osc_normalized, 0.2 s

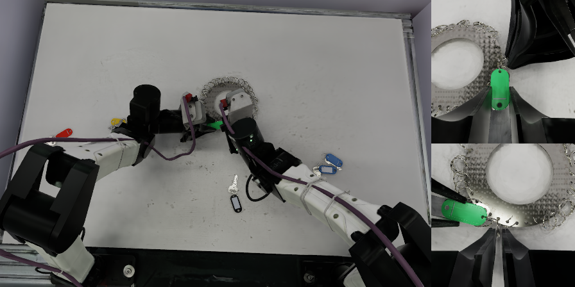R 369 -24 35, 70 32 -64, 42 -91 -1, 6. L 375 31 47, 16 -95 -27, -98 -18 2, 21. Camera 158 17 767, 22 0 -97, 4 -100 1

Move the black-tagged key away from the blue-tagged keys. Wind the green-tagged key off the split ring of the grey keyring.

[-0.007, 0.000, 0.001, 0.062, -0.138, -0.002, 1.00, 0.007, 0.007, -0.003, 0.000, 0.000, 0.000, 1.00]
